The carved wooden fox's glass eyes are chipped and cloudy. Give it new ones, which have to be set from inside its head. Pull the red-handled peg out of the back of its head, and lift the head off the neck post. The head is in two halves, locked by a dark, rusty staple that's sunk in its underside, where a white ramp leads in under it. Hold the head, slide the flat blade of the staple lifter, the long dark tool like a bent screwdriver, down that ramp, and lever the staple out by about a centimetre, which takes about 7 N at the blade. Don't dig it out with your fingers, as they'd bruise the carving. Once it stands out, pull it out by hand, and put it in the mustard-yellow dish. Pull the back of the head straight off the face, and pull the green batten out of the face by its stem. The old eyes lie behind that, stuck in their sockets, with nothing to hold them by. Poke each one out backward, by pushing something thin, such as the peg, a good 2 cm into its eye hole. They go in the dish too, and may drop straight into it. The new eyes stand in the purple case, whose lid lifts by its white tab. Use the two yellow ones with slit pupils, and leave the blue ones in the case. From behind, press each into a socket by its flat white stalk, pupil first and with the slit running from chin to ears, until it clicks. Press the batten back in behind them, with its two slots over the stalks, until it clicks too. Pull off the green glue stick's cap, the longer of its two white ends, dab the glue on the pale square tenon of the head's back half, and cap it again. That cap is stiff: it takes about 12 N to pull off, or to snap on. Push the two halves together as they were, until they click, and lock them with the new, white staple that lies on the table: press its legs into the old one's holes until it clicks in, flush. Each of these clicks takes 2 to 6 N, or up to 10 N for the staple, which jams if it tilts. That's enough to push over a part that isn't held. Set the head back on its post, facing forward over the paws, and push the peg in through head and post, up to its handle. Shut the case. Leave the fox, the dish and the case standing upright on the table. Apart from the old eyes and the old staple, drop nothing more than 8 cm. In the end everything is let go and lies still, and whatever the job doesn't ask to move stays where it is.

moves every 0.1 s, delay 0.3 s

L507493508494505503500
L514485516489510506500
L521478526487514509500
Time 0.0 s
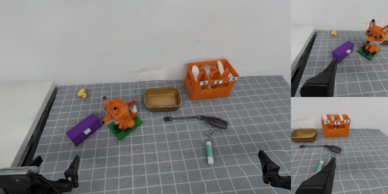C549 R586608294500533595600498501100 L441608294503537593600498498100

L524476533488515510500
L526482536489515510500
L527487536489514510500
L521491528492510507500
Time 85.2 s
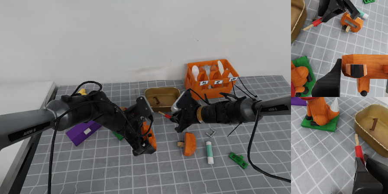C549 R524637341441570541560504580012 L501619310554584502529483406082

R531493516498519500490 L508503521494485497490
R534492518497523501490 L510505525492482497490
R534493518496525502490 L511506527491480496490
R528492515495525503490 L512507528490479496490
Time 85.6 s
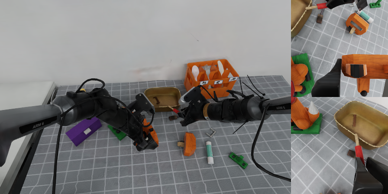C549 R532636347449570549573506568012 L503620313555584502539477411082

R522490513494524503490 L514509529490479496490
R513486510494524504490 L517512528489478496490
R506483508494524506490 L519514527489478496490
R497478503493522507490 L522516525488478496490
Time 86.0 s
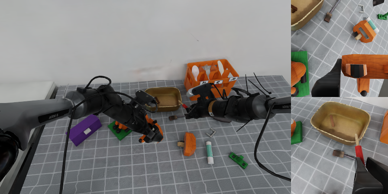C549 R542636351463573557589512543012 L507623321556582503556464426082

R493475499493521508490 L525517523488478496490
R491468493492519508490 L528517521487478496490
R491464487491517508490 L528517520487478496490
R492460482491515508490 L527514519488479495490
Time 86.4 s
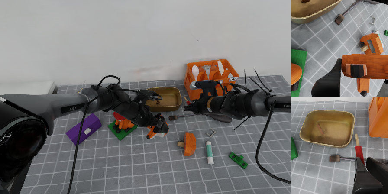C549 R542632353472576559596519521012 L511628327557582505569455444082

R494458479491514508490 L525512519488479495490
R497467484494510506490 L519507515492484496490
R498467482494509507490 L517504517492484496490
R499464479494509508490 L517503519491483495490
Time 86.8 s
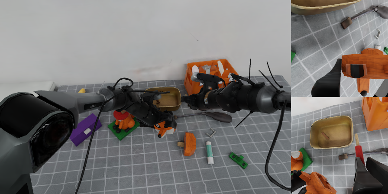C549 R539622349476579556596529500012 L519634333559581505578445469082

R499470483495507507490 L515502516494486496490
R497470483495507508490 L514499517493485495490
R496469481493507510490 L514497521492483493490
R492468480492508512490 L512492527490480492490
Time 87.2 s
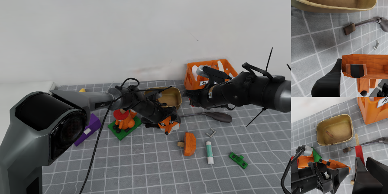C549 R538612343476581553593535488012 L523636337561579507579440489082

R489470481492508513490 L509489529489479491490
R484476487492507514490 L505485531489479490490
R481480491491506515490 L502483533488479489490
R476486500491507517490 L499481533488479488490
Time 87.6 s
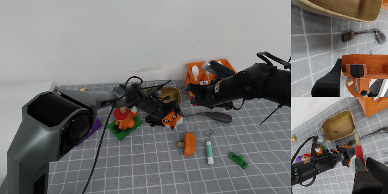C549 R536604337471583548587544478012 L527635343564577510576436509082

R472491507491507518490 L497479533488480488490
R471501518491508517490 L495479532489481488490
R473507524491508516490 L494480530490483488490
R479506523494507513490 L495484523492487491490
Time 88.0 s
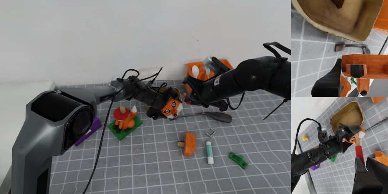C549 R529598335460581543576555467012 L527630354568571516564431534082

R486506523497506509490 L496491517494490493490
R491505522499504507490 L498496513496493495490
R493505521499504505490 L499499511497495495490
R495504518500503504490 L499499510498496496490
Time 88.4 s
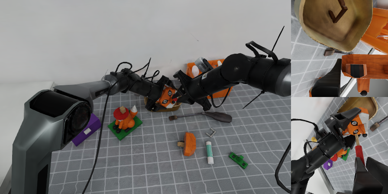C549 R521602341451578539563563455012 L524625363572566522549430552082

R496502515500503503490 L500498508499496496490
R497500513500502503490 L500497508499497497490
R498500512500502503490 L501497507500497497490
R498500511 L500498507500497498490
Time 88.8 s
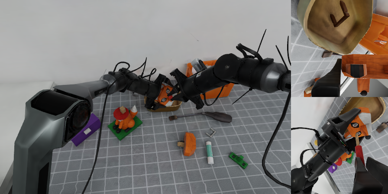C549 R519605346448576539558565450012 L523626365573564523544430557082

R498500511501502502490 L500498507500497498490
R498499511 L499499507500497498490
R499498509 L500499507
R500496506 L500499506
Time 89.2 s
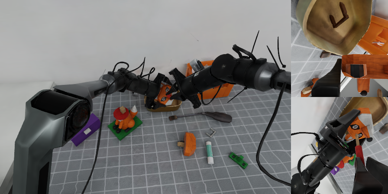C549 R518607349447575539555565448012 L523625366574563524541430559082

R500495504 L501499505
R500495504 L501498505
R500495504 L501498505
R501495504 L501498505
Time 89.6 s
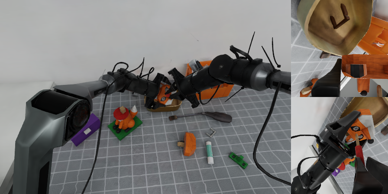C549 R517608351447575540554566448012 L522626367574563524540430560082

R501496503 L500498504
R501498502 L500499503
hold
hold
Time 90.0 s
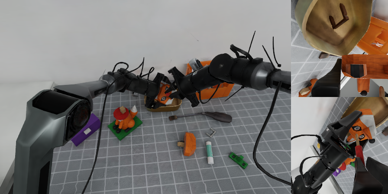C549 R517607351447575541554566448012 L523625367575562524539430560082

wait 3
R501505501499500501490
R502509502
R502511506
R502511509
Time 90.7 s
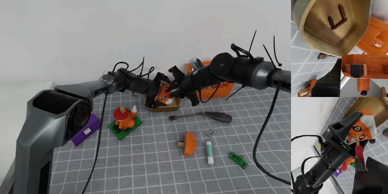C549 R517606352447574541554567449012 L523625368575562525538430560082

R502508508
R501505509
R500504508
R501505509
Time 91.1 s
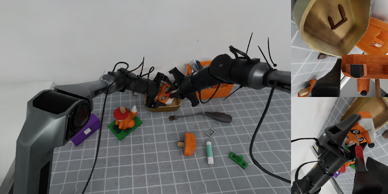C549 R518610353446574540554566448012 L523625368574562525538430560082

R502504507 L502499497
R504505508 L502498497
R505507510 L502498496
R505508511 L503498496
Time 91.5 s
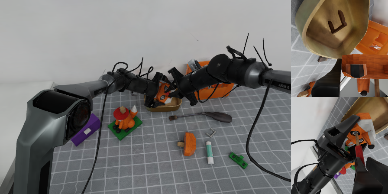C549 R517610355446574540554567449012 L521626369574562527538429560082

R506507510 L502498497
R505506507 L502498497
R503505504 L501498499
R503504503
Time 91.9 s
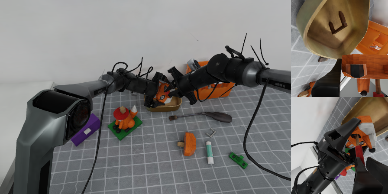C549 R517611357445574540554567449012 L522626369574562527538430560082

R503503503
R503503503
R502503503
R502502502
R502501501
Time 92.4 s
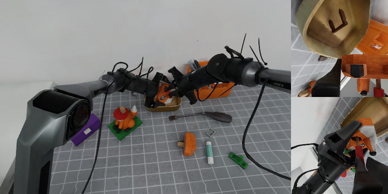C549 R518612358446574540554567449012 L522626369574562526538430560082

R499500498 L499502501
R498500497 L498503502
R498500497 L498502502
R498500497 L498502501
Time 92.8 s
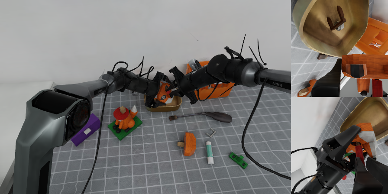C549 R519613359447574541553567448012 L522625368574562525538429559082

R498500497 L498502502
R499500497 L498502501
R499500498 L499502501
L499502501
L499502501
R498494490
R497489482
R496485477
R496485476
R494496478
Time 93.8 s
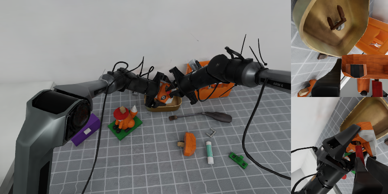C549 R519612358446574541552567447012 L523625368574562525538429560082

R492506480
R491512485
R490514488
R493509498503500501490
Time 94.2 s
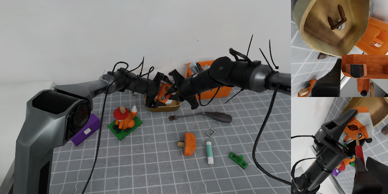C549 R517610350446575539553566447012 L523625368574562525538429560082

R498505507503501501490
R500504513
R502507515
R502504514
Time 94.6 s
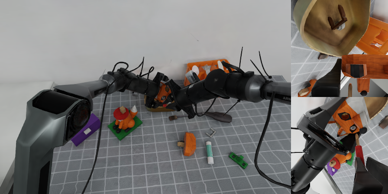C549 R514615345447575539553566447012 L523625368574562525538430560082

R501502514
R500501514
R500502515
R501503516 L501498499
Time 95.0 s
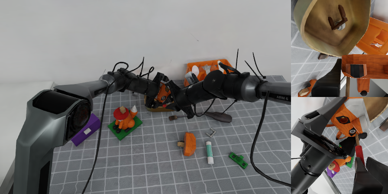C549 R514618347447575539553565446012 L523625368574562525538430560082

R503503516 L501498498
R504504517 L503497497
R506504516 L504497496
R506503515 L505497495
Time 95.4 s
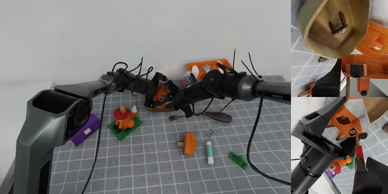C549 R513618348446575539553566447012 L521626369573562527538429560082

R506503514 L505497494499503499490
R507503514 L505497495
R507503514502502500490 L505497495
R507503514 L505497495
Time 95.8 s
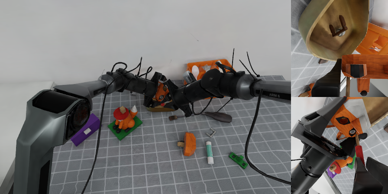C549 R513619349445575538553566447012 L520626370573562528537429560082

R506503513502502499490 L504497494
R506502511503502499490 L505497494
R506502511503503499490 L505497494
R507502511503503499490 L505497494
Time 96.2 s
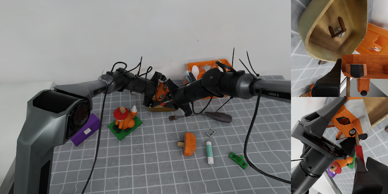C549 R513619350444574537553566447012 L520626371573563528538429559082

R507502511503503499490 L505498494
R507502511503503499490 L505498494
R507502511503503499490 L505498494
R507502511503503499490 L505497494
R507502511503503499490 L505498494
R507502511503503499490 L505498494
R507502511503503499490 L505497494
R505497503503503499490 L505498494
R504492496503503499490 L505498494
R504488490503503499490 L505497495
R502484486503502499490 L503498498
R500486490503501499490 L500499502
R498489494 L497502506501497501490
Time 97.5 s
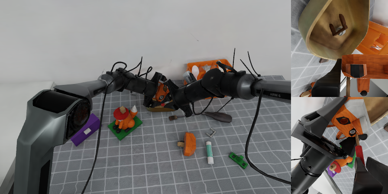C549 R513618348445575537553566447012 L521626369574562525539430559082

R497491497 L494504508501496501490
R497493497 L493504509501496501490
R497493497 L493504509502497502490
R498494497 L492505508502497502490
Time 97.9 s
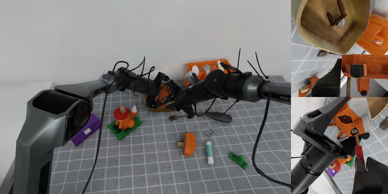C549 R514616346447575539553566446012 L524624366576561523539430559082

R498497496 L492505508502497502490
R498499496 L493504506502498502490
R499501497 L494504505
R499501497 L496503503
